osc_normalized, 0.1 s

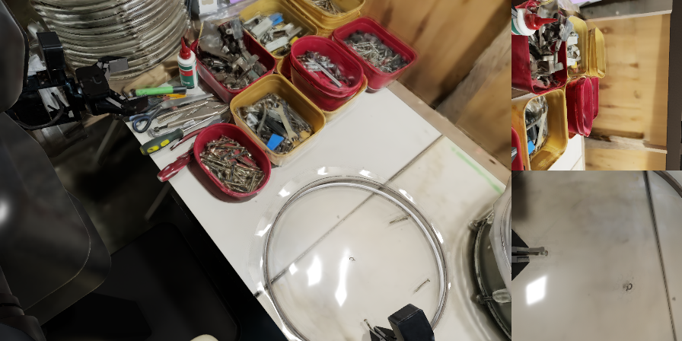R 349 -445 36, 8 46 -88, 99 -17 0, 3. L 261 231 222, 96 -12 -24, -12 -99 1, 107. Camera 167 -280 761, 26 34 -90, 80 -60 0

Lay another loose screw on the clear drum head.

[0.000, 0.000, 0.000, 0.000, 0.000, 0.000, 0.66, 0.000, 0.000, 0.000, 0.000, 0.000, 0.000, -0.99]
